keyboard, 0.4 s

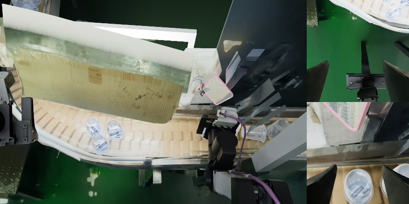R 218 710 360, 15 17 97, 99 1 -15, 72. L -334 500 206, -5 89 46, 100 2 7, 87. Camera 811, 0 86 52, 100 0 0

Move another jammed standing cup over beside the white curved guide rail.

R> d1
